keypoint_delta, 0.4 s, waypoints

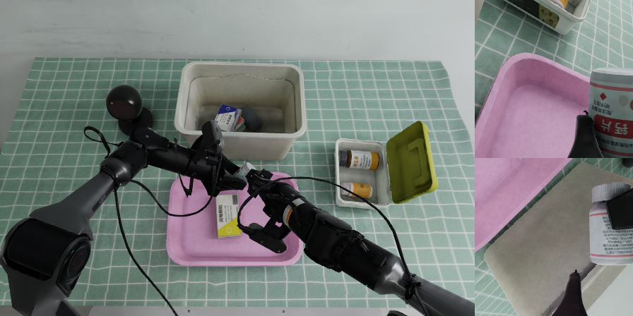R 49 645 280, -38 61 69, -71 -67 20, 57. L 1 691 312, 85 52 -6, 17 -39 -90, 35. Camera 862, 0 89 46, 100 0 0

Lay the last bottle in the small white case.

R500500500497497501503503499 L499507501500498499503496489
